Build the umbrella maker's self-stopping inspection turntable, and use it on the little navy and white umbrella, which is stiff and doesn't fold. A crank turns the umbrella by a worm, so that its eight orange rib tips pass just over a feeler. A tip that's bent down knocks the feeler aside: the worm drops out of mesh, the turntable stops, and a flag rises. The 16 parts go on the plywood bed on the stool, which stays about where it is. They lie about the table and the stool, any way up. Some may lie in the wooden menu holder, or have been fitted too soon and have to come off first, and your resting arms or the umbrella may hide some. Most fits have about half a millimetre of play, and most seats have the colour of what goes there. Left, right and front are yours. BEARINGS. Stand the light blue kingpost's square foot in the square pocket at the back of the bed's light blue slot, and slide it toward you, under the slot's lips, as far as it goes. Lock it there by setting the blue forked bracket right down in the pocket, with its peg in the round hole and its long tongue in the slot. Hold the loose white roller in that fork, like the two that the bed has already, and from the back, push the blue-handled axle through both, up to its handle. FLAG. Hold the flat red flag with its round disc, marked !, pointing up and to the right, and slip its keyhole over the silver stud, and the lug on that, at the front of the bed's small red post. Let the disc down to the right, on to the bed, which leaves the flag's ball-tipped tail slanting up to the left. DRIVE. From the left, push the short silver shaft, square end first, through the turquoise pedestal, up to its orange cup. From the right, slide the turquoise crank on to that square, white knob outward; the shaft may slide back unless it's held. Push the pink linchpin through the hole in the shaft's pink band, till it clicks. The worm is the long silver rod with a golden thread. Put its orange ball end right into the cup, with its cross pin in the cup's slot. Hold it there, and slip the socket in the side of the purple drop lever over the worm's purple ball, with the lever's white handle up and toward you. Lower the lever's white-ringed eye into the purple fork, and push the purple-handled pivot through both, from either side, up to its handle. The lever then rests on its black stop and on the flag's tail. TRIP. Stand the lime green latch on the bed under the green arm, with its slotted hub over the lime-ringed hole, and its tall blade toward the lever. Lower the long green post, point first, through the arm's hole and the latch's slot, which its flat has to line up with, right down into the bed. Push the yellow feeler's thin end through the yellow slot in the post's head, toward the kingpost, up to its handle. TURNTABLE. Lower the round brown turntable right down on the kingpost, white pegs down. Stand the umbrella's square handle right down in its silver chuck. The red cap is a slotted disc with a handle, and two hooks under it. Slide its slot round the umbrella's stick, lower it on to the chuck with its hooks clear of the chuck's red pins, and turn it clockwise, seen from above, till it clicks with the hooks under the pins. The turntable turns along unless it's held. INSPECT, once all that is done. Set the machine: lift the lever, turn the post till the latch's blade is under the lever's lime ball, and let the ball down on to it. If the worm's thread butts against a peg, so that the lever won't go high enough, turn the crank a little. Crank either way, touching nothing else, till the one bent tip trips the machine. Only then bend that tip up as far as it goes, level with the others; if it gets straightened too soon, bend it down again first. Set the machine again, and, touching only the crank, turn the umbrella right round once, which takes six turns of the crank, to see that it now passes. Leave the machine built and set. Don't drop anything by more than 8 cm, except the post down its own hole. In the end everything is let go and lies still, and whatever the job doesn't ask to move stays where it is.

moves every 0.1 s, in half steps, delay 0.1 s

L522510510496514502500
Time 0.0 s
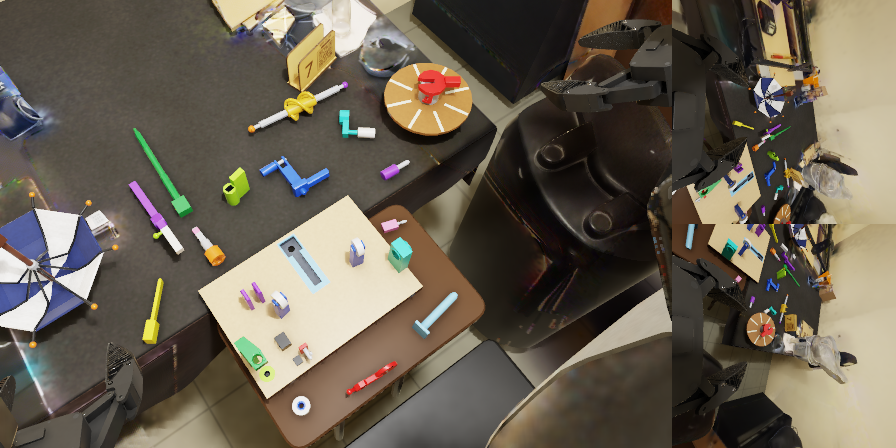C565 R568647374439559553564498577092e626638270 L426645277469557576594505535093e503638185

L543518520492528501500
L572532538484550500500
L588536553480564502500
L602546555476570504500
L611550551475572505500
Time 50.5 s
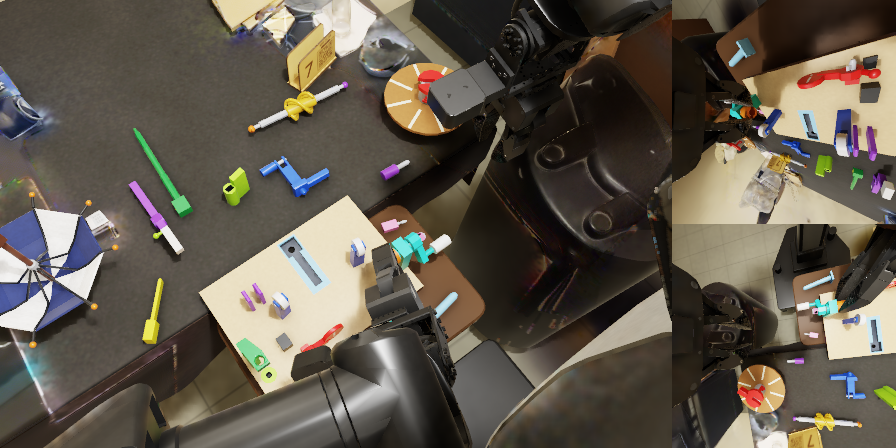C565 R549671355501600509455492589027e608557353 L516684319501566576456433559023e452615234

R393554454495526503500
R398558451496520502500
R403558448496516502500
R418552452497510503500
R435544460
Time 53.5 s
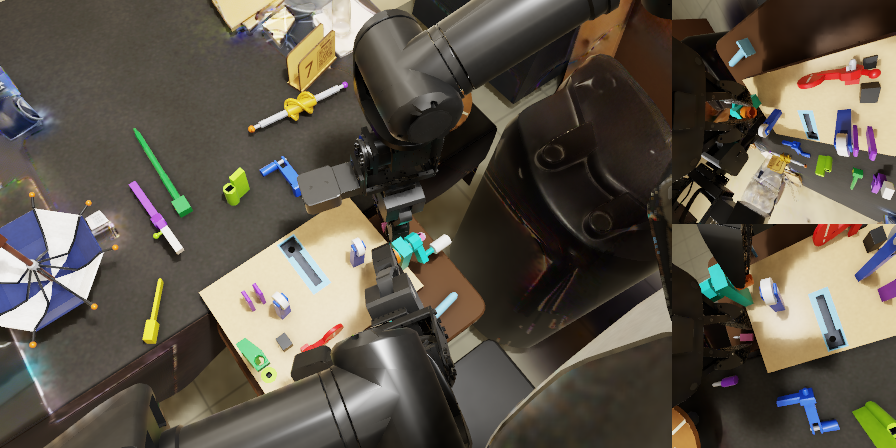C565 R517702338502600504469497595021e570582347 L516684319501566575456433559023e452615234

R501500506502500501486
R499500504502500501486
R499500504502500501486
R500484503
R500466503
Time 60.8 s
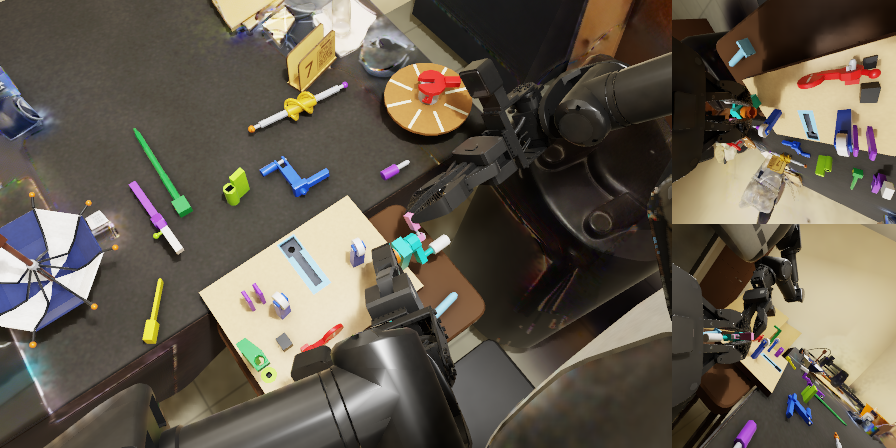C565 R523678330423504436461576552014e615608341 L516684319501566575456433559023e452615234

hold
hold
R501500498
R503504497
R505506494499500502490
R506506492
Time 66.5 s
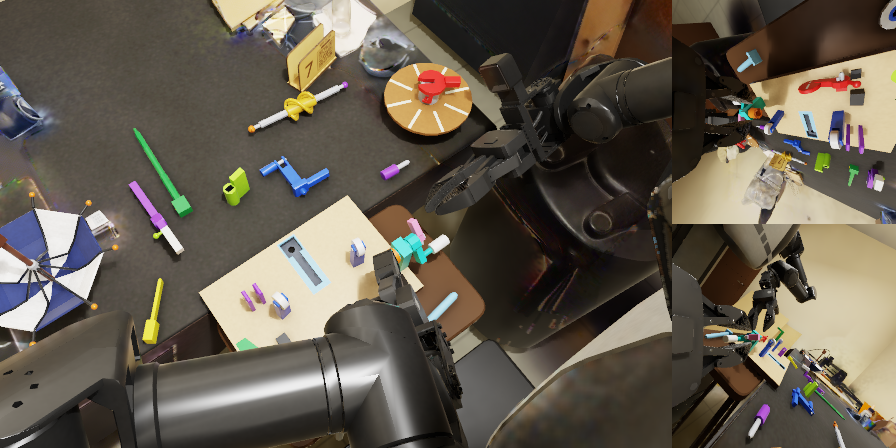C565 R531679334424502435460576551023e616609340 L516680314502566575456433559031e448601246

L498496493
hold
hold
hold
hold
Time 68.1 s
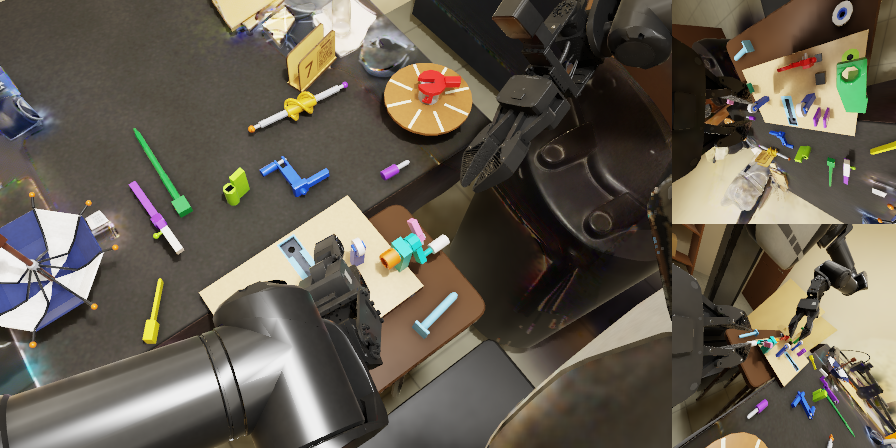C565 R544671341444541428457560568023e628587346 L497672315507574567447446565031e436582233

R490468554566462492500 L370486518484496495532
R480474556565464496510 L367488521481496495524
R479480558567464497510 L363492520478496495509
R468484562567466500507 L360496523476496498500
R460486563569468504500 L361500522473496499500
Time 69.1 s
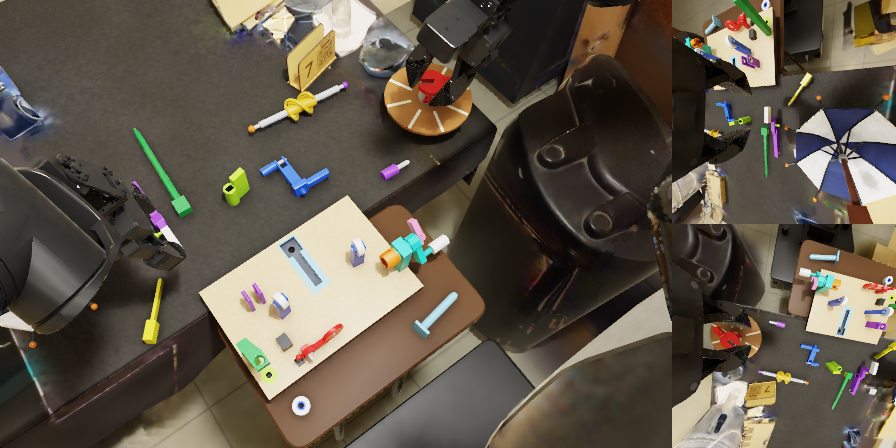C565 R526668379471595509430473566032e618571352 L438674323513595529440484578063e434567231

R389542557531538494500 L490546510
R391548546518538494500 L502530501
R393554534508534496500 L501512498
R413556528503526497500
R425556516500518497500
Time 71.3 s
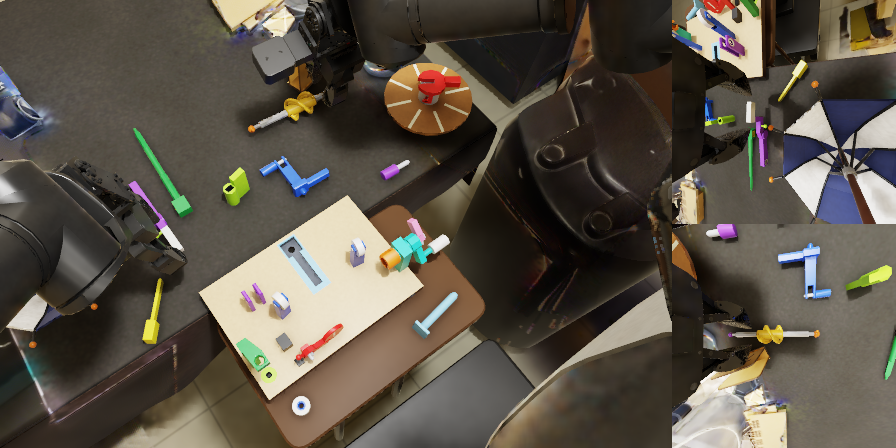C565 R489694399484595525451470582032e562592340 L436688326513596525439487578063e437575241

R506514499500502497468 L502508501500500500460
R505502504501500498477 L499500502500500500460
R501502498500500500490 L499500502500500500460
R501502498500500500490 L500498500500500500460
R500500500500500500490 L500498500500500500460
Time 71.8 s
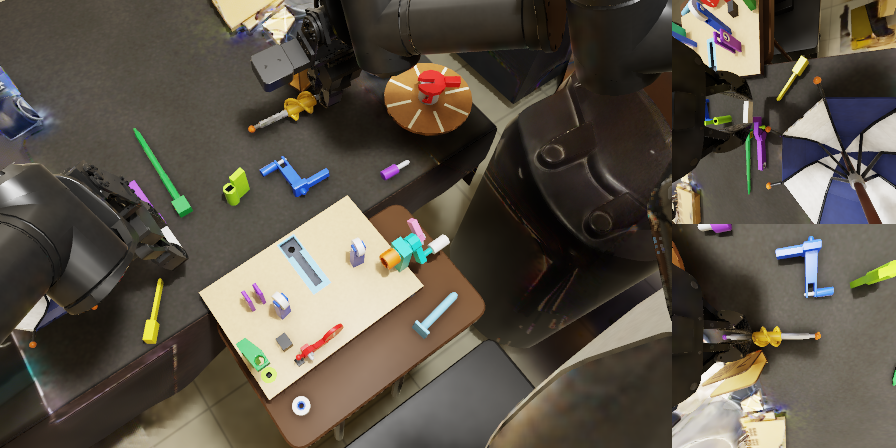C565 R490697399485596525451470582011e559594337 L436690327513596525439487578043e438576242

R500484500 L500482500
R500466500 L500466500
R497454503 L499454502
R497452503 L499452502
R499470502 L499470502
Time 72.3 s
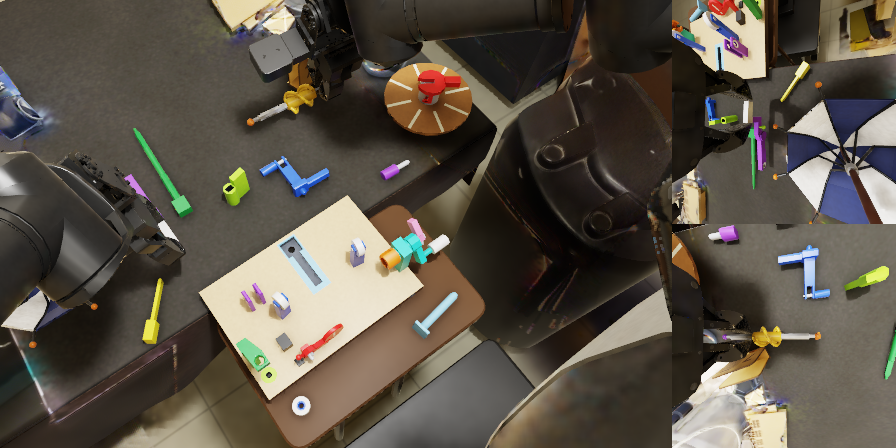C565 R490691399485596525451471582011e562591341 L437684327513596525439488579043e437573241

R499488502 L499488502
hold
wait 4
R525478497497500503490
R549458496495498503490
R574428498484494513490
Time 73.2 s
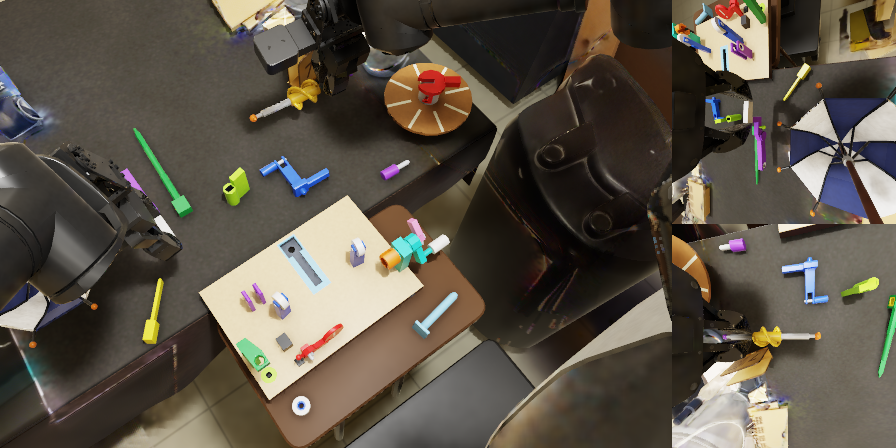C565 R494687398484596523451472582011e570586345 L437681327513596525439487578043e437571240

R583412487472488521490
R591408486458492533490
R581412476448494542490
R573428480444504544490
R566444479442512543490
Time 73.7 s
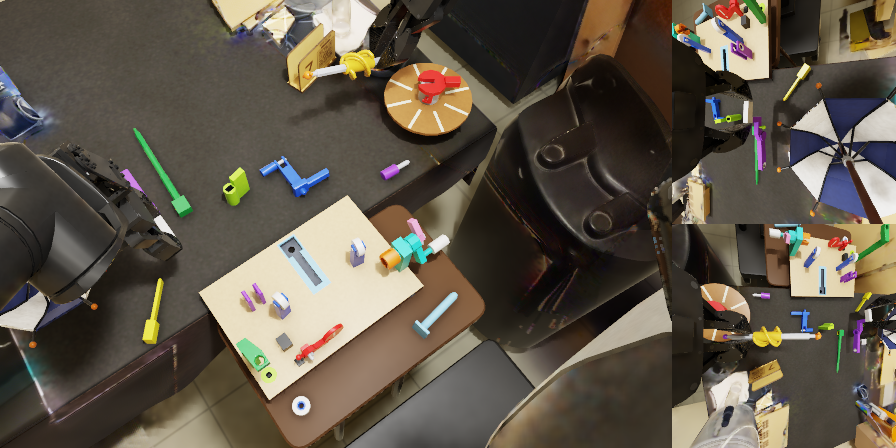C565 R514666392458590487450489586011e606577354 L437681327513596525439487578043e437571240

R554458477443524542490
R549464478444532537490
R540470473445538533490
R531474474447544527490
R527482470451550519490
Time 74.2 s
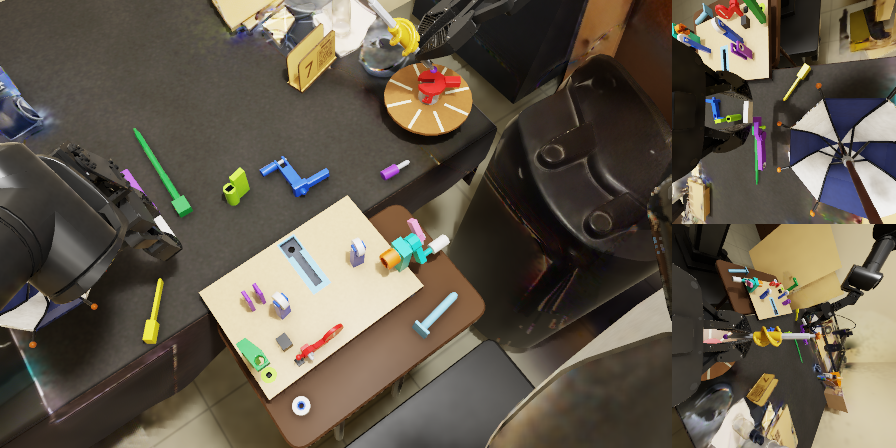C565 R525655385424555465472522594011e626583348 L437681327513596525439487578043e437571240

R524484468450554514490
R518488465454556506490
R513492464456556500490
R507492462457556493490
R506498464459558487490
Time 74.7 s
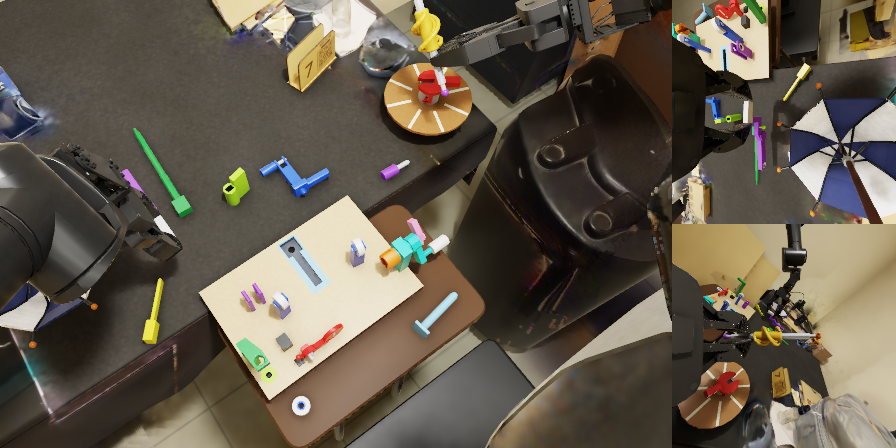C565 R530652379408539491518559579011e645580339 L437681327513596525439487578043e437571240

R499496463463556485490
R497500462464554481490
R495506462465550477490
R491508464468548476490
R485508467469548475490
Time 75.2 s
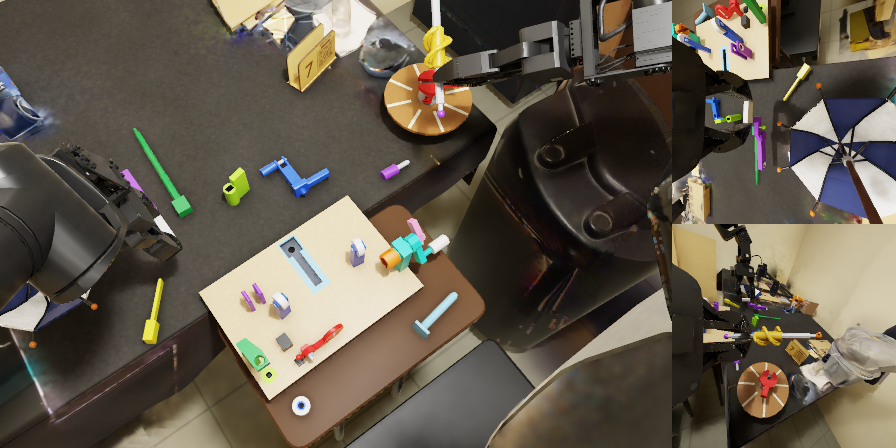C565 R531653372421557522561571534011e653575333 L437681327513596525439487578043e437571240

R481510464467546474490
R470510460467544474490
R468512464467546471490
R459518462466546469490
R451522463466546469490
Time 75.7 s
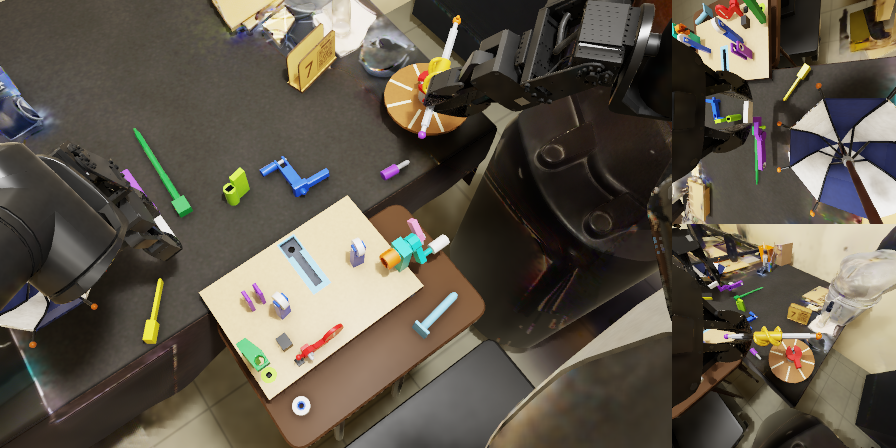C565 R528659365455584530583552479011e639583341 L437681327513596525439487578043e437571240

R439536464464548468490e324544553
R431544465462550467490e309530536
R421558470466544469490
R412568475469540475490
R415578480475532483490
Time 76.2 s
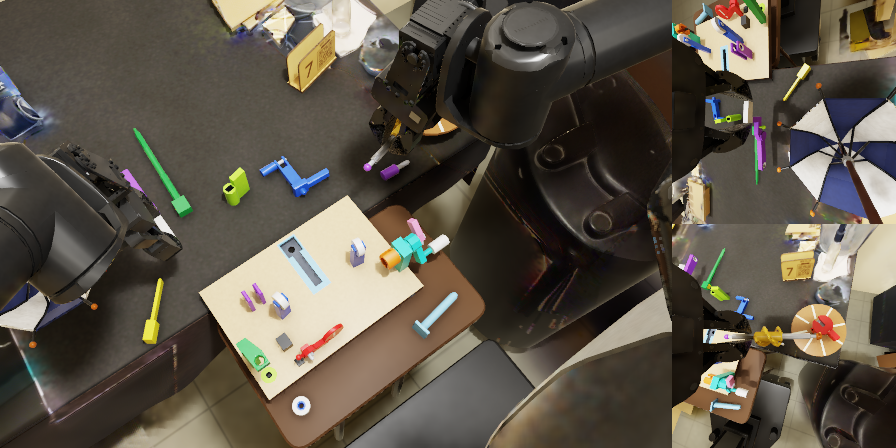C565 R513672356492599510573513433011e597595349 L437681327513596525439487578043e437571240

R416580486483524489490
R429576492491514492490
R440566495494508495490
R467550499497506497490
R487540500e484532472
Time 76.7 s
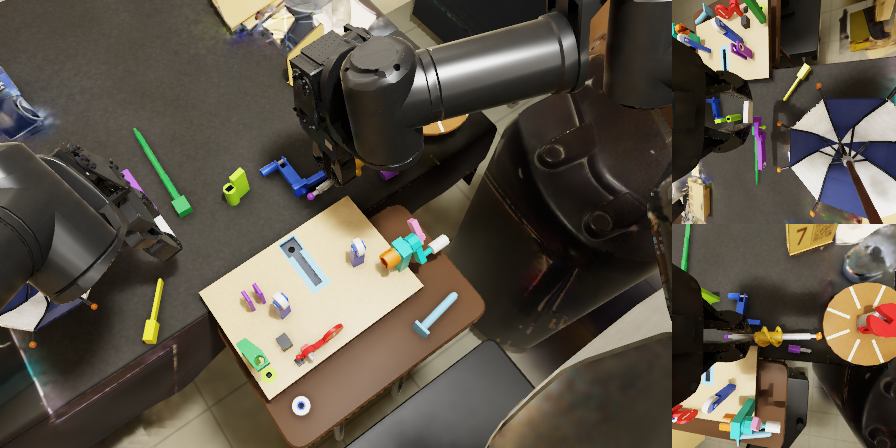C565 R495690353501600499563499423011e571603339 L437681327513596525439487578043e437571240

R498534499e498530477
R501534493
R498518499
R497504500
hold
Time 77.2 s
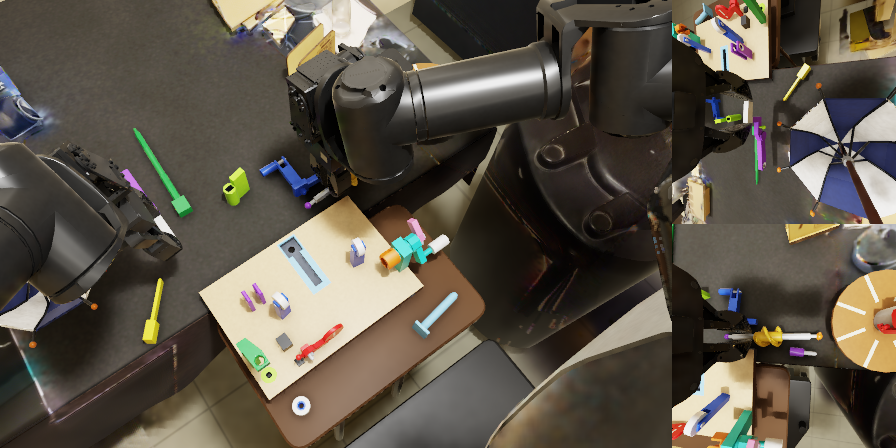C565 R495697353502600499562498422011e569608335 L437681327513596525439487578043e437571240

hold
R498500499500500500514
R498500499500500500508
R500500500500500500506
hold
hold
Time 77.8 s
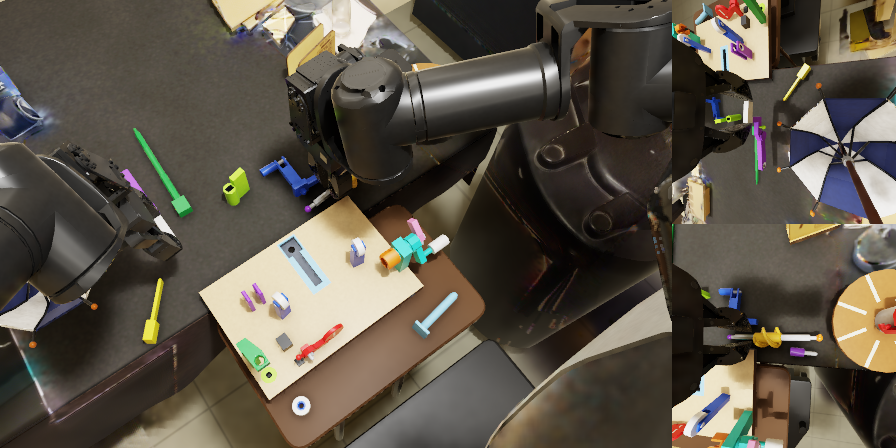C565 R495697353501600499562498422018e569608335 L437681327513596525439487578043e437571240

hold
R500476500
R500454500
R522446518489498520500
R549454529478496536500
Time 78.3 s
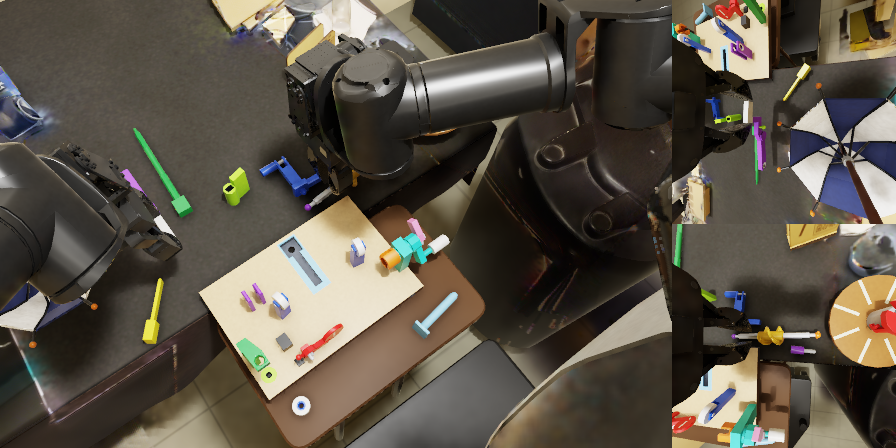C565 R495692352499600497563498423018e574607336 L437681327513596525439487578043e437571240

R580470547488502547500
R581478543499504556500e710544479
R583490531512500546500e686540455
R580496534525500536500
R537512512516498521500
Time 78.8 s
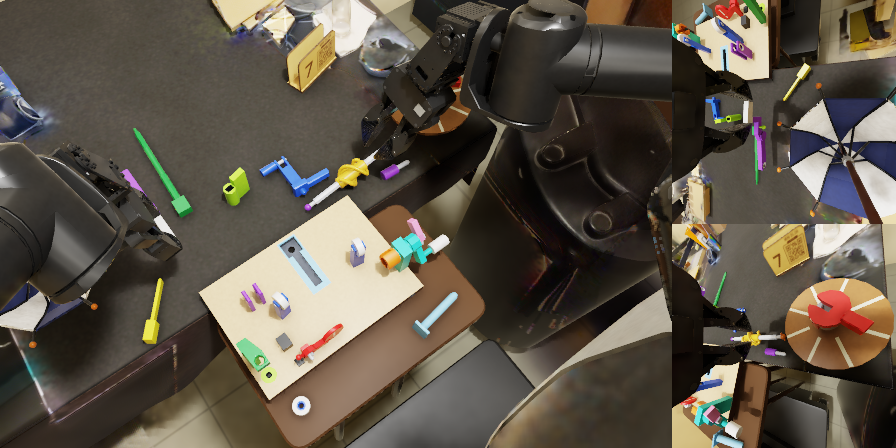C565 R511684364458591498560526424018e615613338 L437681327513596525439487578043e437571240

R512534502505500507500
R493522497e493522484
R500510497e494516488
hold
hold
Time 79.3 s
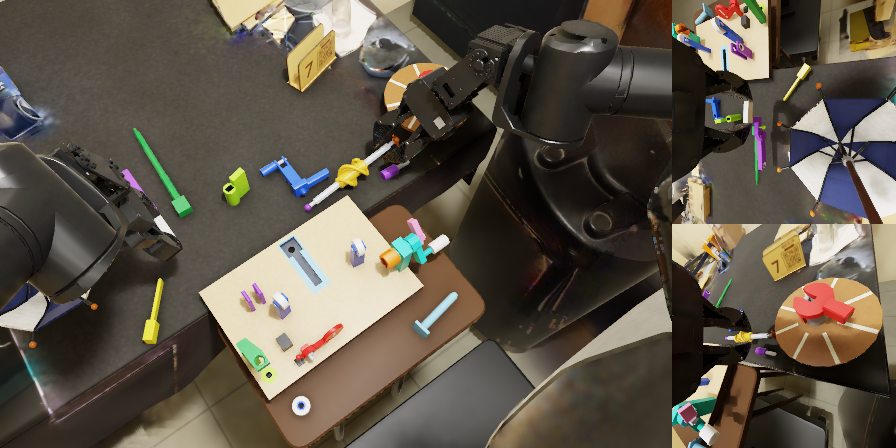C565 R514688365452588503559534426018e623615333 L437681327513596525439487578043e437571240

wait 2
R491516498522498502500
R483532499542498506500
R478544482525496505500
R479546488
R488522508500500500482
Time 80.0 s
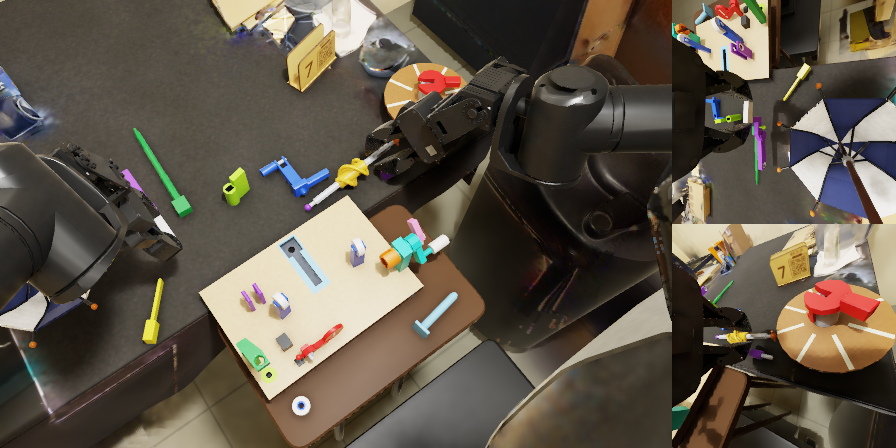C565 R510694365450585517558548434018e623619330 L437681327513596525439487578043e437571240

R496506505500500500482
R499498502500500500488
R497498500500500500490
R497498500500500500490
R497500500500500500490
R500484500
R500466500
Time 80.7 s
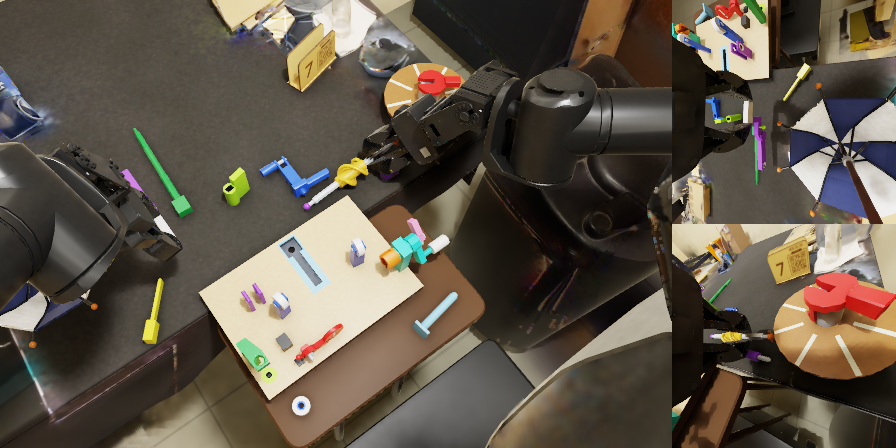C565 R509696366450585517559548434011e621619330 L437681327513596525439487578043e437571240

R497452503
R498450506
R499468504
R499486504
R500498503
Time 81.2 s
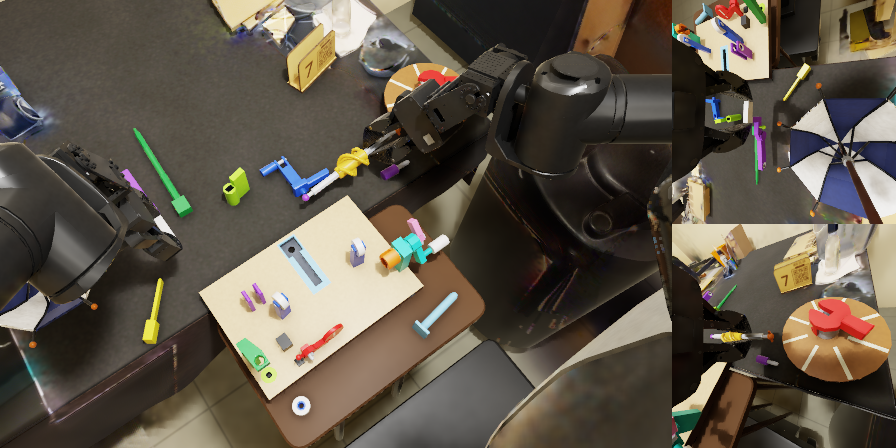C565 R509688366450585517559548434011e622617331 L437681327513596525439487578043e436571239

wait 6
R488478508511500506490 L511480486
R475458515520498511490 L525460472502500501490
R463448470530496520490 L552446449506500502490
R460448426537496525490 L572444430506502502490
R462470372516494513490 L588448414506504499490
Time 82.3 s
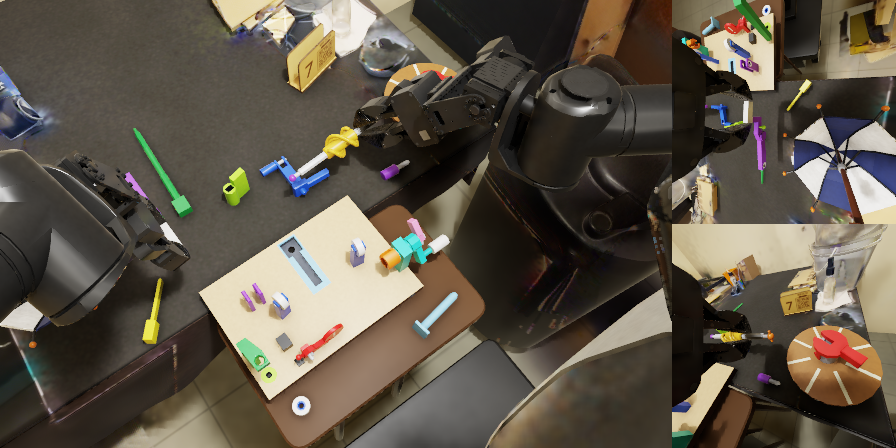C565 R504677367442574533552566445011e622619330 L443673319511596527439485578043e434566231

R468482361496496502490 L589450412507504501490
R471486361476498491490 L590456408506502502490
R477492363463500483490 L591458409507502503490
R479492370454500478490 L593462411509504502490
R484498374445502473490e399500513 L594464409507504501490
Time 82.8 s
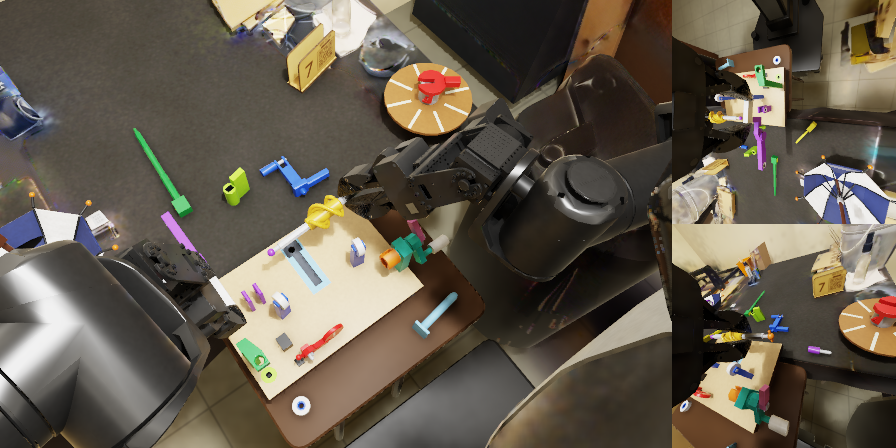C565 R499674334448583521556552435011e611626325 L465662296509594532440479577043e432562210

R491510387446502472490 L589472412506502502490
R494518400452502474490 L584478419507504503490e506522458
R504532426468504482490 L571488431506504502490e504524470
R506540445482502491490 L565498439506502499490
R508544468491500495490 L541508462
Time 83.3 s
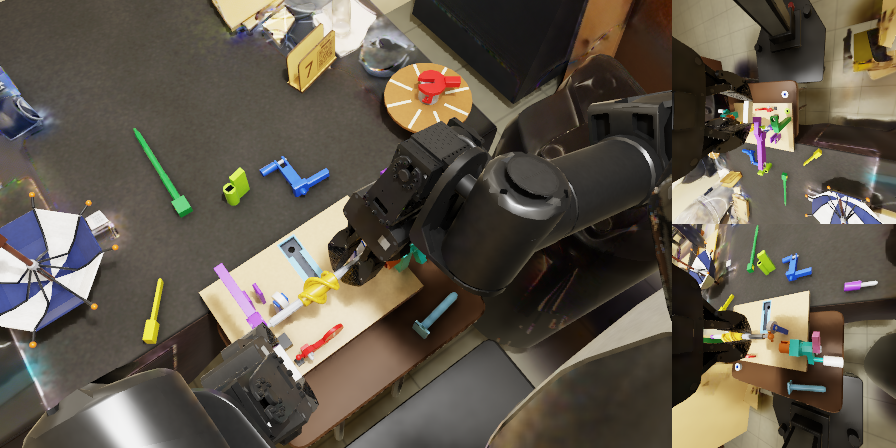C565 R498679309467593486561510421011e593627325 L485657275507593537441474577043e433565199

R503538487 L528518471
R500520497 L513514487
R501508496e500498503 L509506492
R498502496
R501500498
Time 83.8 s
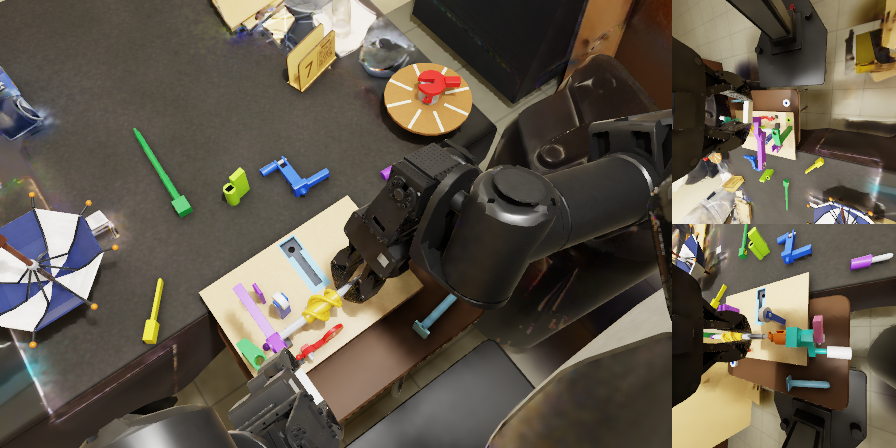C565 R499685306468593484561507421011e595630321 L489659271508592538442473577043e433567199

hold
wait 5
R507498503501500506490
R512498507503500513490
R513500506501502508490
R510500503
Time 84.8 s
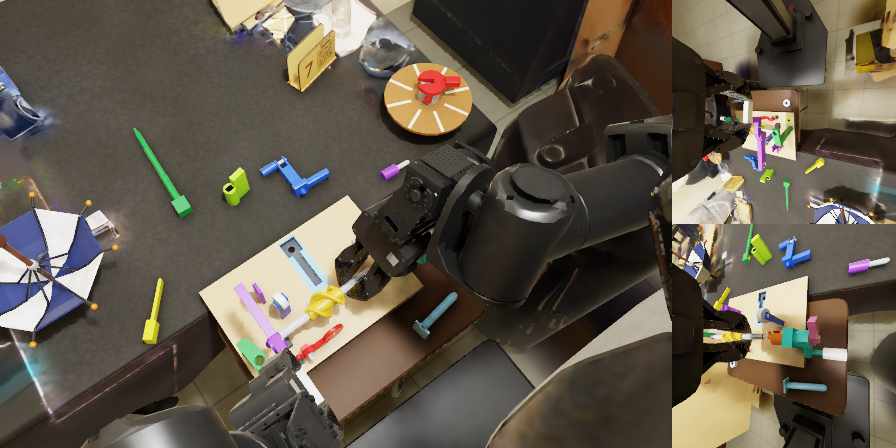C565 R501685307463592485560511421011e599630321 L490659271508592538442473577043e433567199

R503498505
R505500507
R506500505
R506500505
R507500508
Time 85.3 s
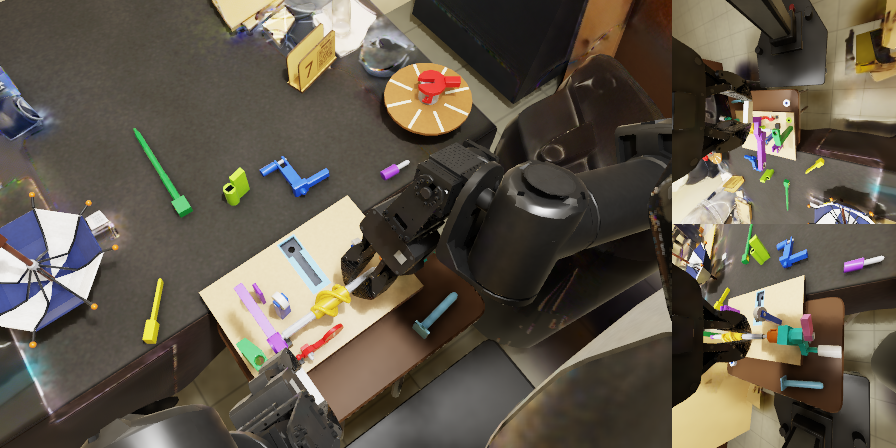C565 R502685307463591485560512421011e602631320 L490659271508592538442473577043e433567199

R508502509
R505502504
hold
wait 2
R503502503497500497490
R506502505495500496490
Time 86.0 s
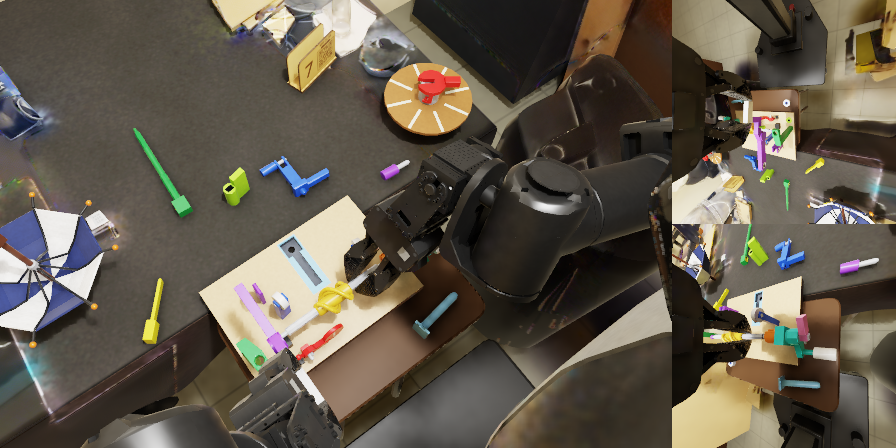C565 R503685308463592485560511421011e603630321 L490659271508592538442473577043e433567199

R509502508494500495490
R509502508494500495490
R508502506
R503502505
R503502503
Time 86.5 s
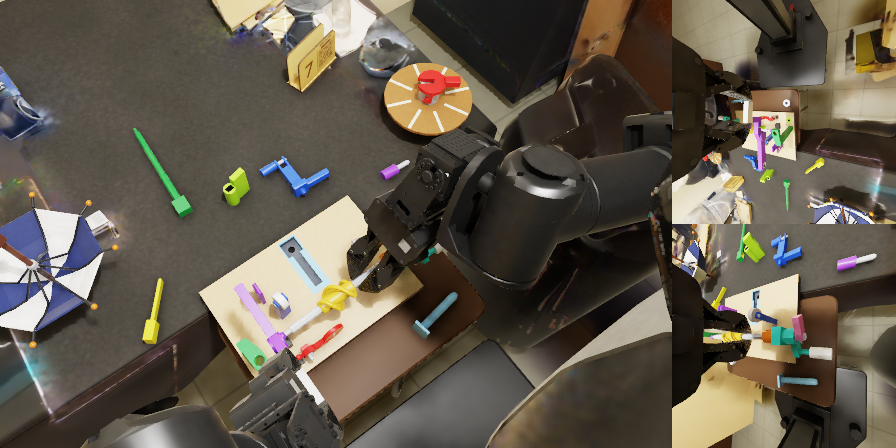C565 R504685309465592481561507421011e603630322 L490659271508592538442473577043e433567200

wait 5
L511496499492500501490
L523492498484502500490
L516514505473504501490
L512542502463502501490
L494556501487500503490
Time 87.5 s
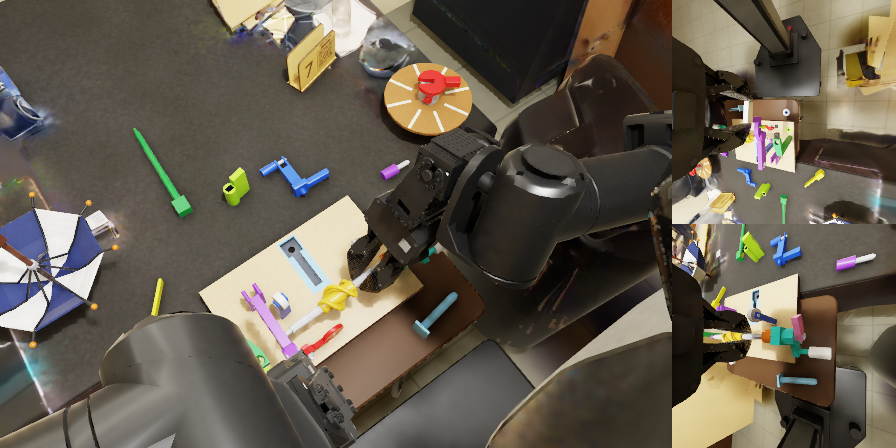C565 R504685309465592481561506421011e603630322 L494661269509597523442487580043e432565213

L481560498516500503490
L484552479521498499490
L490542474517498498490
L481536492513498497490
L474536507510498498490
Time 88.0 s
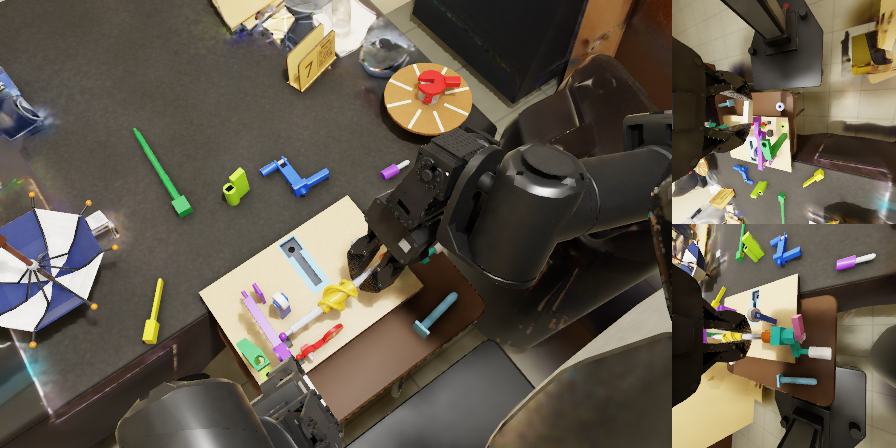C565 R504685309465592481561506421011e603630322 L490673271507593535443475578043e432572207

L475526518
L485518519
L493506515
L495502506
hold
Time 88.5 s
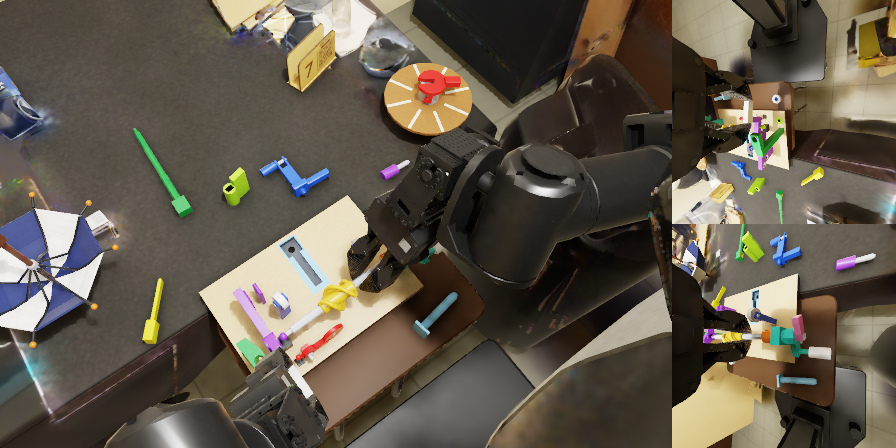C565 R504685309465592481561506421011e603630322 L486677275507592539442472577043e432574204

hold
L500502503
L502502504497500500490
L505500507
L504500508
L502500507
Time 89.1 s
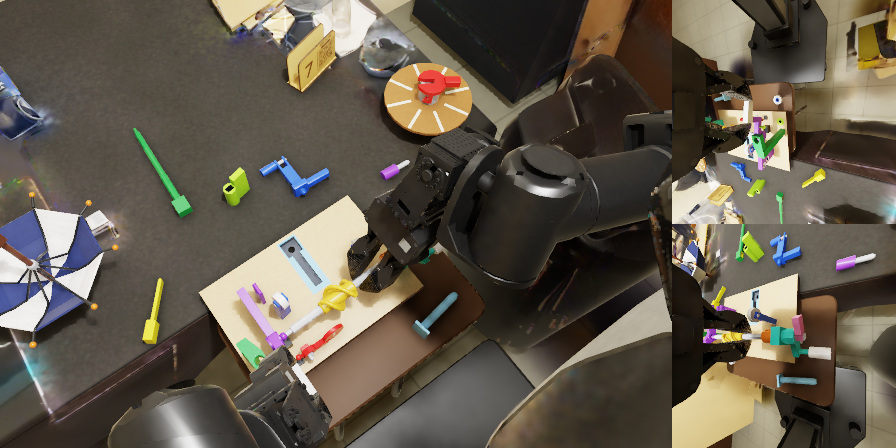C565 R504685309465592481561506421011e603630322 L487677276508592537442474577043e432574206

L502500507
L504500508
L504500508
L501500506
hold
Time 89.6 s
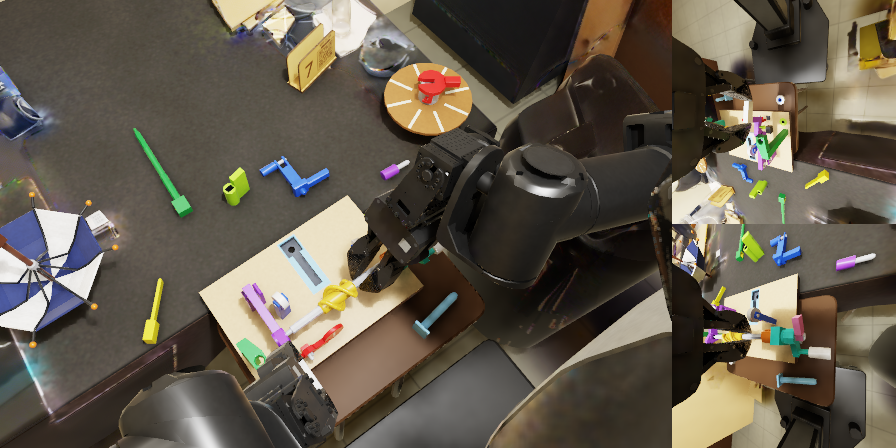C565 R504685309465592481561506421011e603630322 L489677277508592537442474577043e432574210

L496500502
L496500502
L496500502
L496500502
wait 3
L502500504
L505500507500500503490
L505500507
L505498507
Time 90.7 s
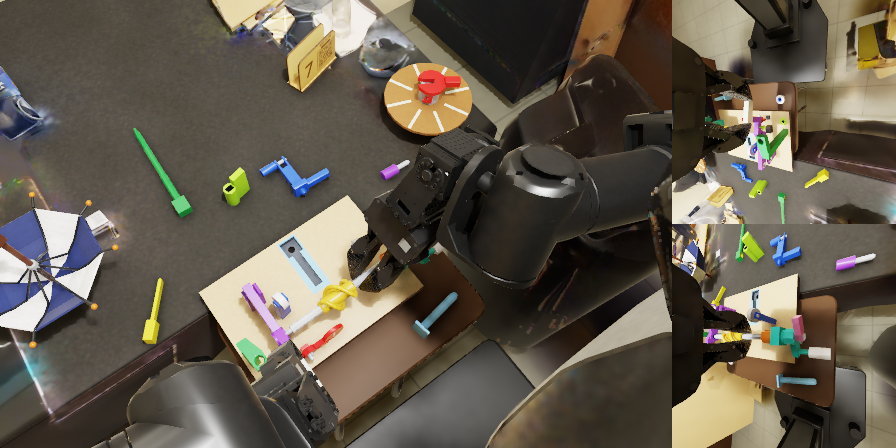C565 R504685309465592481561506421011e603630322 L489678277506593537442473577043e432575212

L503498503
hold
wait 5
L499502502
L496504502
L496502502496498499490
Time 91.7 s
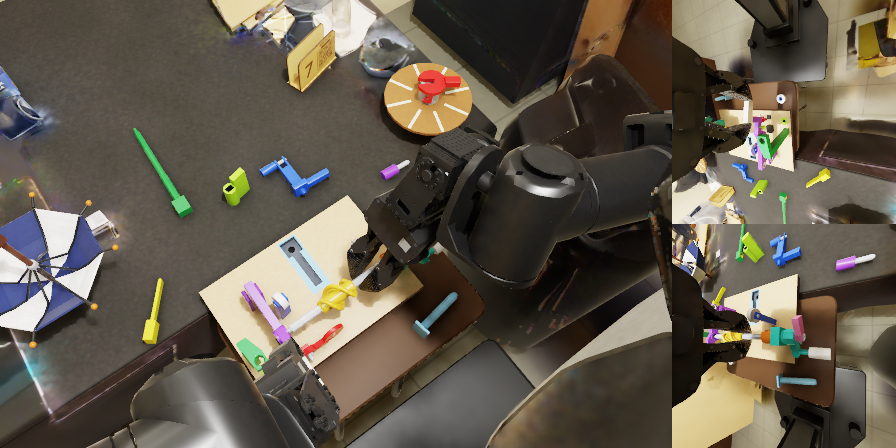C565 R504685309465592481561507421011e603630322 L489678278506593537443473577043e432575213

L496498502493498497490
L495496503491500495490
L495494503491500492490
L495496503494500495490
L496500502
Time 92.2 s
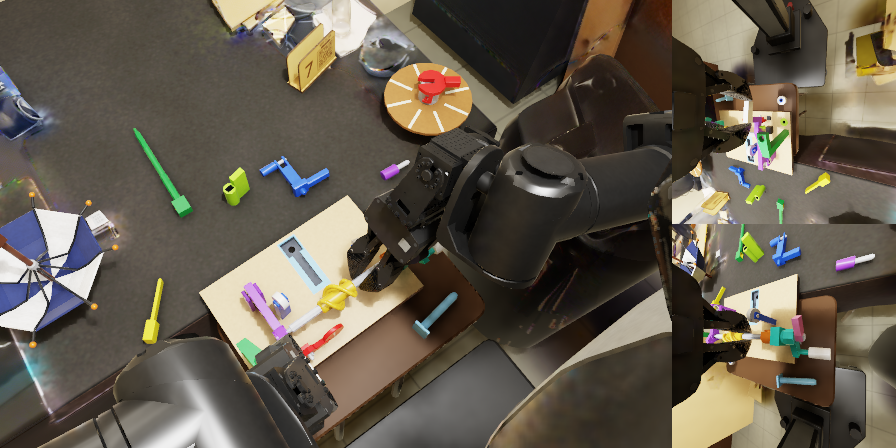C565 R504685309465592481561506421011e603630322 L489677278510594531442480579043e432573213

hold
hold
L495494503491500492490
L493488505481500485490
L491484511480498484490
L491484511479498485490
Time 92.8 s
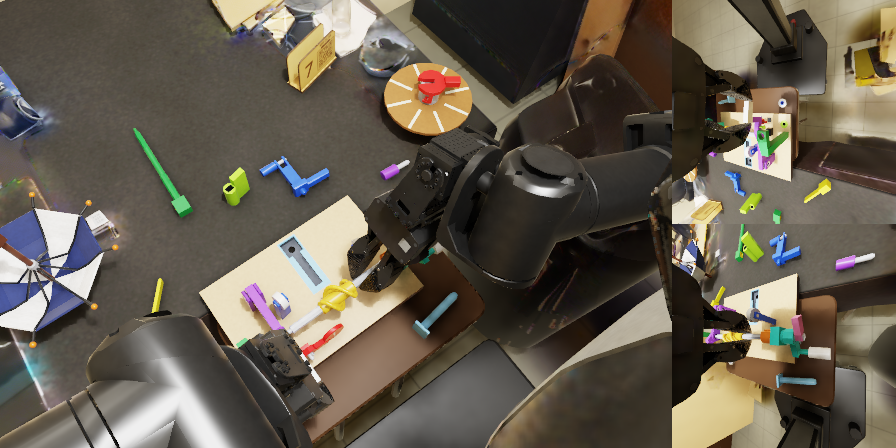C565 R504685309465592481561506421011e603630322 L488676278518596523441492580043e432570214

L492490509486500491490
L493496505
hold
hold
hold
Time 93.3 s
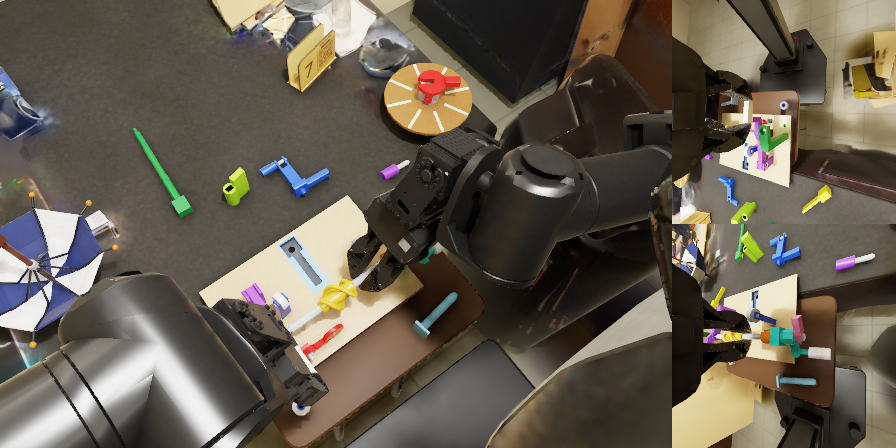C565 R504685309465592481561506421011e603630322 L488674279523596515441502580043e432568216

R500498500500500500514
R500498500500500500510
R500500500500500500508
hold
L503502497
hold
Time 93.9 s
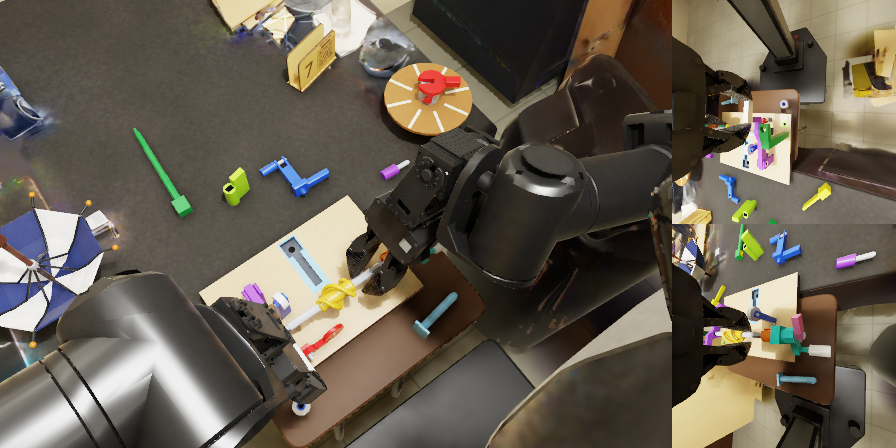C565 R505685309466592480561505421019e603629322 L487674280523596516440501580043e432568216

hold
R505480507
R511462512
R510456510
R504456501
R500472497
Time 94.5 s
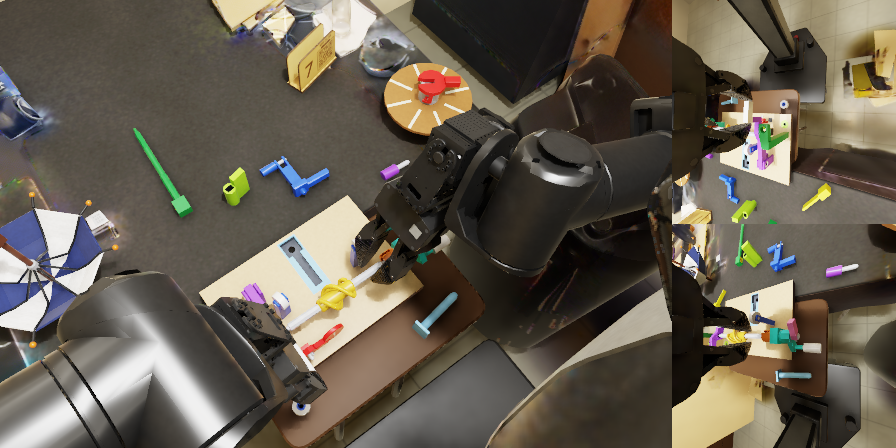C565 R508680312467592481560505420020e605627325 L487674280523596516440501580043e432568216

R494486495
R493494492
R493494492
R493494492
R493494492
R494494495
R495496496
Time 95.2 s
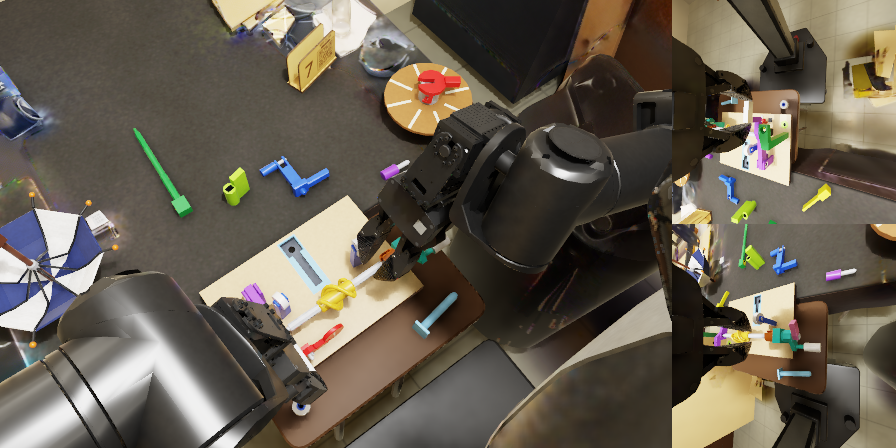C565 R508677311466592481560506420020e605626326 L487674280523596515440501580043e432568216

R497498497
hold
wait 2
R491492518505496497500
R481484536510492490500
R476482568524488480500
